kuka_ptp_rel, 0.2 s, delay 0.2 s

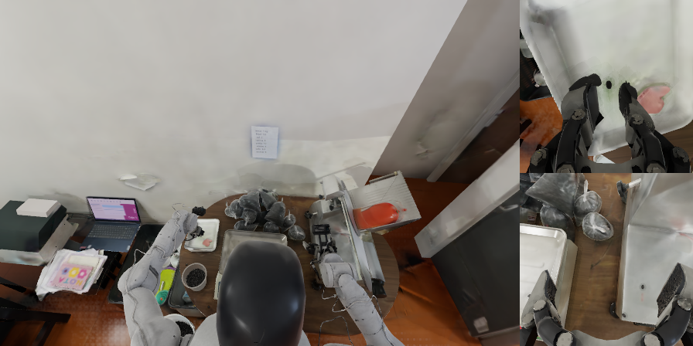R joints -68 -40 80 -135 -50 31 75, 456 -248 278, 80 11 -58, 15 -99 2, 120. L joints 27 -50 -32 -59 24 2 -68, 554 357 58, 24 -5 -97, -17 -99 1, 19. Camera -42 -8 1214, 69 4 -72, 8 -100 2

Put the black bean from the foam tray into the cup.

L: PTP_REL {A1 -0.19, A2 -0.30, A3 0.00, A4 0.75, A5 -0.05, A6 -0.39, A7 -0.16}
L: GRIP(0.0)
